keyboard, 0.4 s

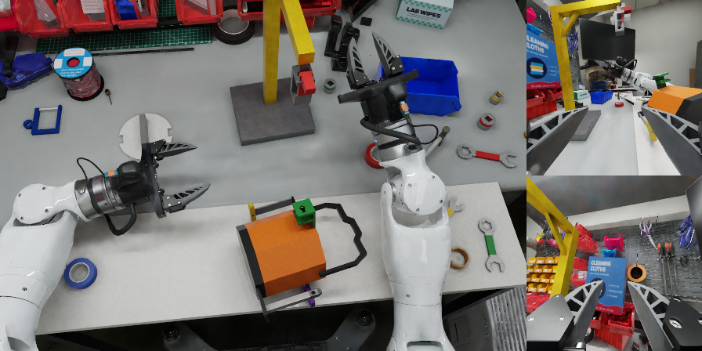R 180 627 574, -32 -44 84, 94 -3 34, 34. L -117 773 396, 95 -9 29, 30 8 -95, 76. Camera 899, 0 90 44, 100 0 0

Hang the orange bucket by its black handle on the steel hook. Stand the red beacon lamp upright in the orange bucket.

R> d5 f20 s16 k6 q7 j3 x4 L> a54 f8 w12 k3 q10 j1
